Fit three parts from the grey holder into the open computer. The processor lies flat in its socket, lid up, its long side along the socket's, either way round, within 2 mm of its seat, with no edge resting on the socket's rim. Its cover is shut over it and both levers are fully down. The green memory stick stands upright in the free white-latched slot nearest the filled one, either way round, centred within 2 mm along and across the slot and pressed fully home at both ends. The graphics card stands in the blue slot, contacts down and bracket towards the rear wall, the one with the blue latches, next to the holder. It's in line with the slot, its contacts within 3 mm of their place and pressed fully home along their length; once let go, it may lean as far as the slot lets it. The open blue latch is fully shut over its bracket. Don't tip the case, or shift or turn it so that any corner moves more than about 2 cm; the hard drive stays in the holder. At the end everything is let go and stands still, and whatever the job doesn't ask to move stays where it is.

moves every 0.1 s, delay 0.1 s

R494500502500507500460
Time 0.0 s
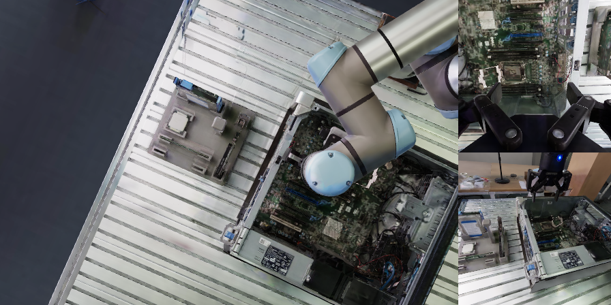C587 R547816257506600503589496454088

R489500504500514501460
R487500505500516501460
R483499506500520501490
R481499507500523501460
R483499506500521501469
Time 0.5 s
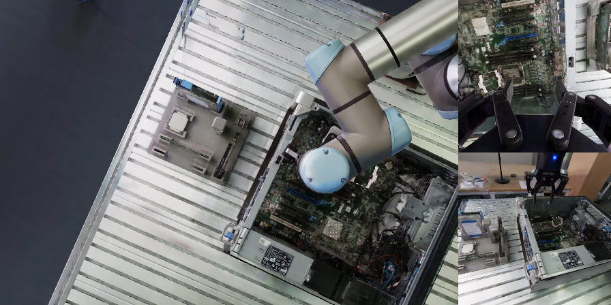C587 R544816258506600503581497441047

R482499507500523501483
R481499507501524501483
R483499507501521501491
R481499507501523501500
R480499508500524501500
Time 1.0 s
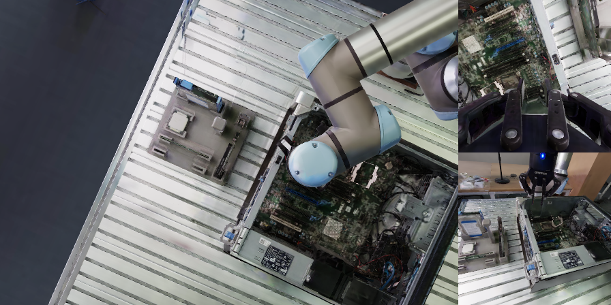C587 R539816260506600502565498424030

R482500507500521501500
R481500507500523501500
R480500507500524501500
R482499506500521501500
R481499507500523501500
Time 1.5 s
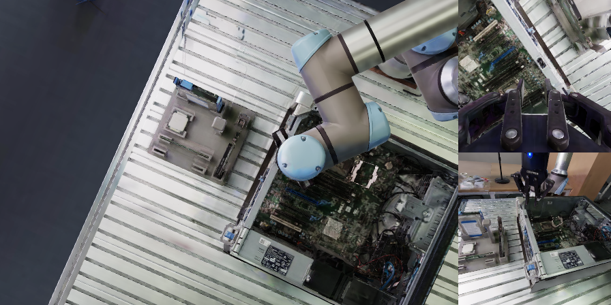C587 R534816263505600501545498411030

R480499507501524501500
R483499506501521501500
R481499507501523501500
R480499508500524501500
R482499507500521501500
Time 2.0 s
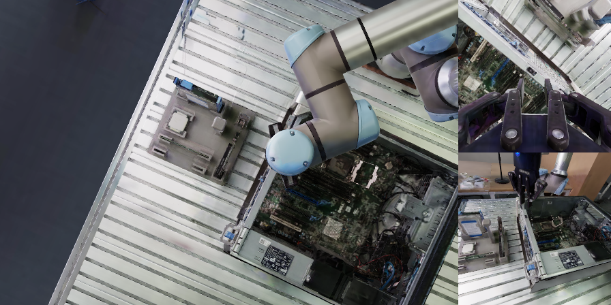C587 R529816265505600501523499403030

R481499507500523501500
R480499507500524501500
R483499507500521501500
R481499507501523501500
R480500508501524502500
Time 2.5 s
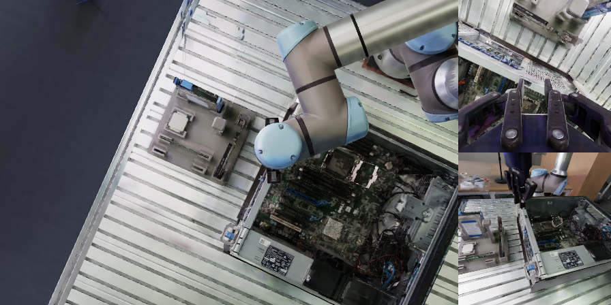C587 R523816267504600500500500400030

R482500507501521501500
R481500507501523502500
R480500508500525501500
R483500507500521501500
R481501507500523501500
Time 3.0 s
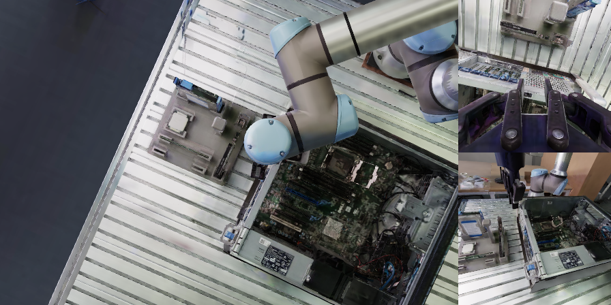C587 R518816269502600500475501403030

R480501507500525501500
R483501506500521501500
R482502507500523501500
R481503508501525501500
R484502506501521501500
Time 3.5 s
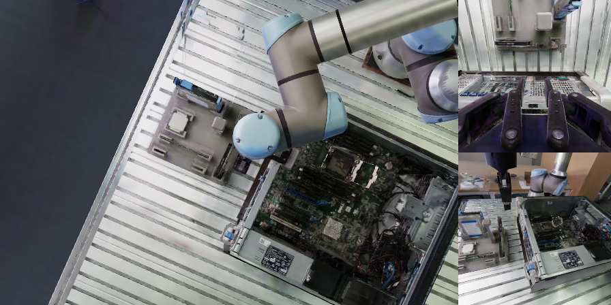C587 R513817271502600500454500411030

R482503507501523501500
R481504507501525502500
R484504506500521501500
R483505507500520501500
R482506507500519501500
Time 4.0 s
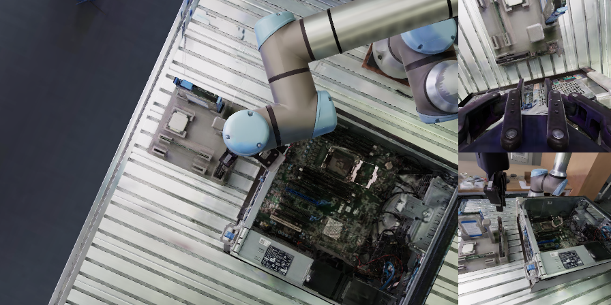C587 R508818273501600500434501425030

R480507508500519501500
R482506507500517501500
R481507507500517500500
R481508508500517500500
R480510508500518500500
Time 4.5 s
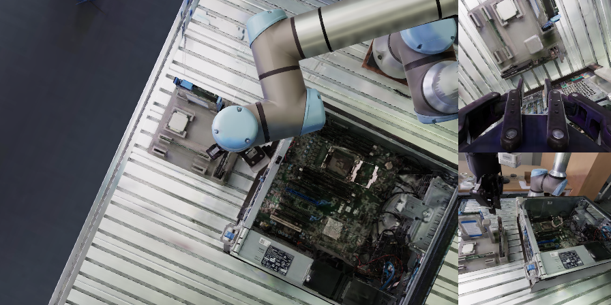C587 R502821275500600500420500440030

R482509507500516500500
R482510507500516500500
R482511507500517500500
R482512507500518500500
R483511507500516500500
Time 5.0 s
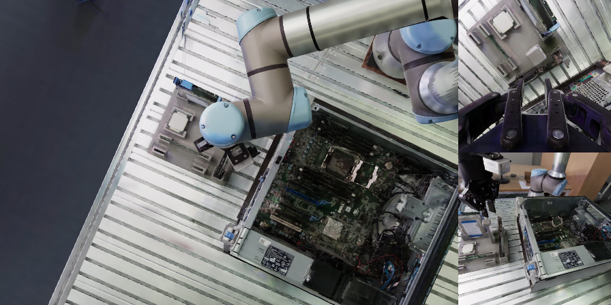C587 R497824277500600500412501453030

R483512507500517501500
R482513507500517501500
R482513507500518501500
R483512507500516500500
R483513507500517500500
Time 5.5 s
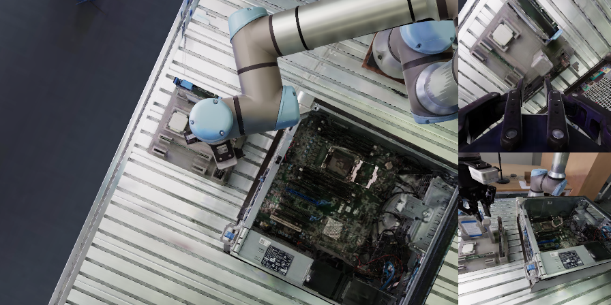C587 R493828279500600500405500470030

R482513507500517500500
R482514507500518500500
R483512506500517500500
R483513507500517500500
R482513507500517500500
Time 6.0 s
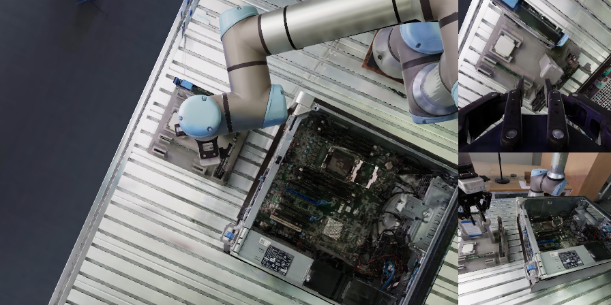C587 R488832281500600500401500487030

R482513507500518500500
R483512507500516501500
R483513507500517501500
R482513507500517501500
R481514507500518500500
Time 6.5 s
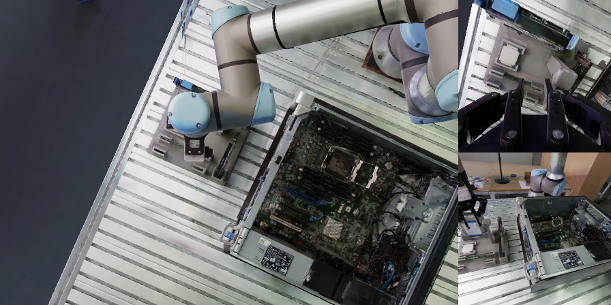C587 R483836283500600500400500504030

R483513507500516500500
R483513507500517500500
R484514506500518500500
R483515506500519500500
R485514506500516500500
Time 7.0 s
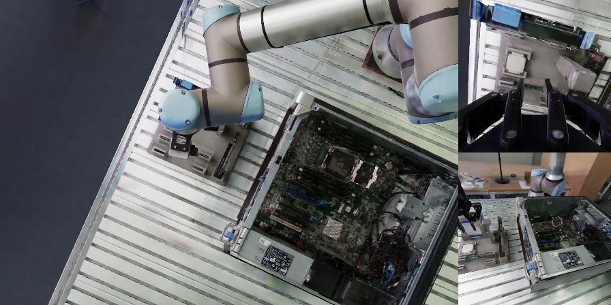C587 R478840285500600500403500522030

R486515505500515500500
R487517505500513500500
R487518505500512500500
R487519505500511501500
R488518505500510501500
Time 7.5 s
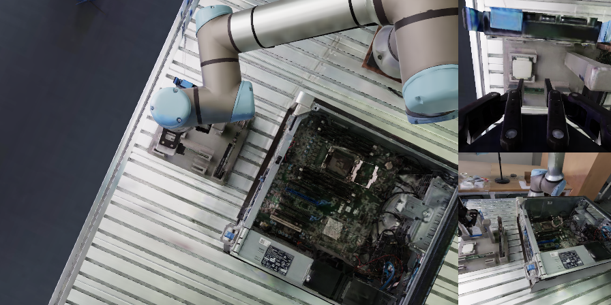C587 R474845286501600500407500536030

R490518504500507501500
R492518504500505500500
R494518503
R495517503
R496516503
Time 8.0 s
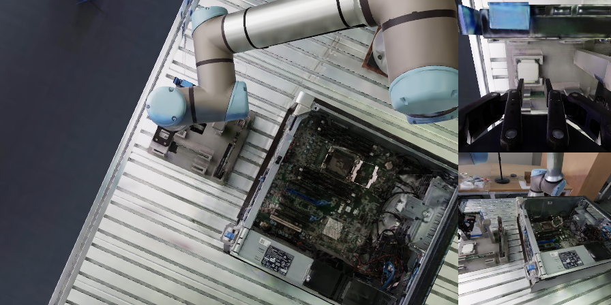C587 R471850287500600500409500542030

R496515502
R497514502
R497512502
R498511502
R498510502
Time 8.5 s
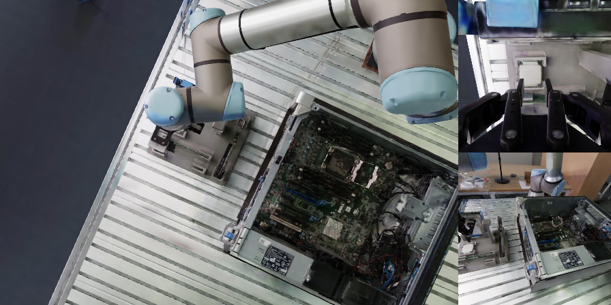C587 R470854288500600500409500542030

R498509501
R498509501
R499508501
R499507501
R499506501
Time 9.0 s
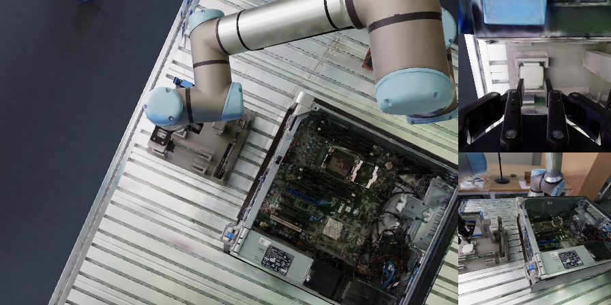C587 R470856288500600500409500542030

R499506501
R499506501
R499505501
R499505501
R499505501
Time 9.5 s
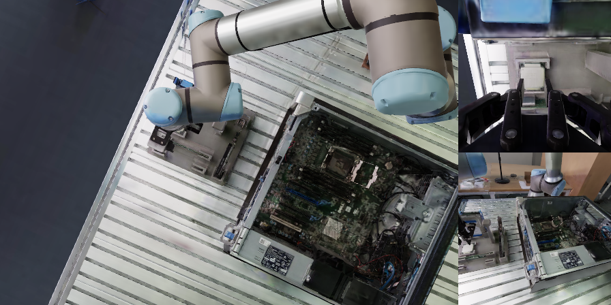C587 R469858288500600500409500542030

R499505501
R499505501
R499505501
R499505501
R500505501
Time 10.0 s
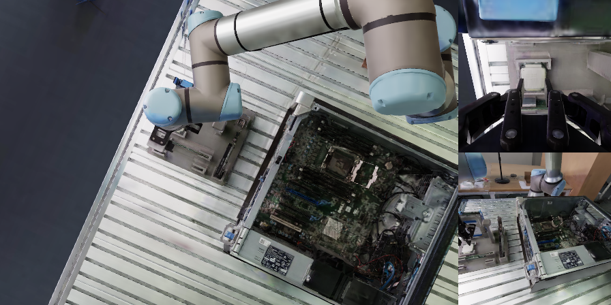C587 R469859288500600500409500542030

R500504501
R500503501
R500502501
hold
hold
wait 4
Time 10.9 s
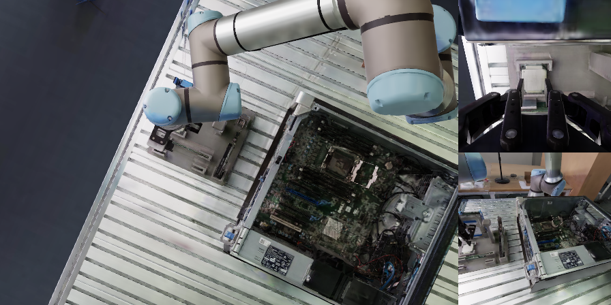C587 R469860288500600500409500542030

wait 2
R501501500
R501502499
R501503499
R501504499
R501504499
R502505499
R502504499
R501504499
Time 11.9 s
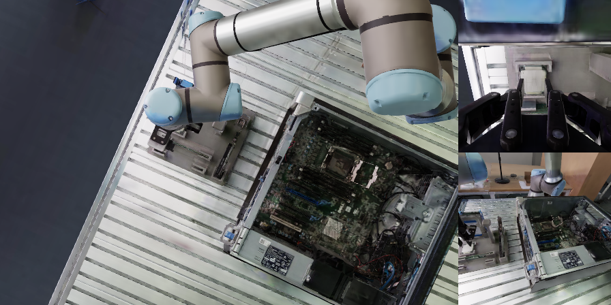C587 R469861288500600500409500542030

R501504499
R501504499
R501504498
R501504499
R501504499
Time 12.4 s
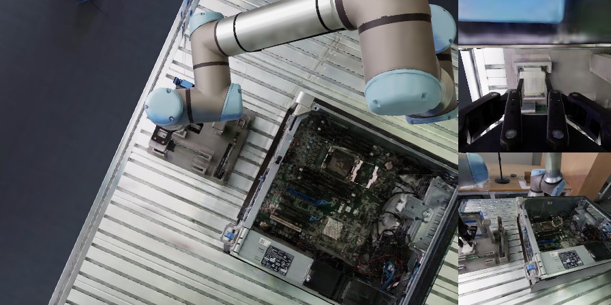C587 R470862288500600500409500542030

R500504499
R500503499
R500502499
hold
hold
